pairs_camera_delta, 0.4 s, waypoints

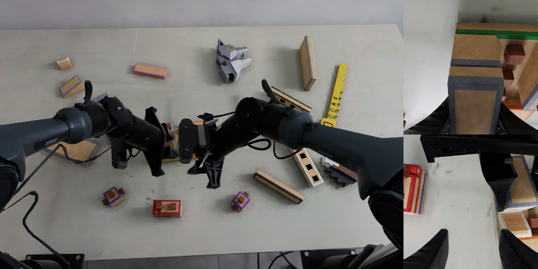R -19 58 661, -52 41 75, -7 -89 44, 45. L -74 35 714, 47 30 83, -16 -89 42, 31. Camera 717, 2 -44 -90

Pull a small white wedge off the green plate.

R: position x=+0 y=+0 z=+0 rotation rx=-0.1 ry=+0.1 rz=+0.1 grip=-1 | L: position x=-11 y=+26 z=-8 rotation rx=-0.7 ry=+0.9 rz=+3.2 grip=-31
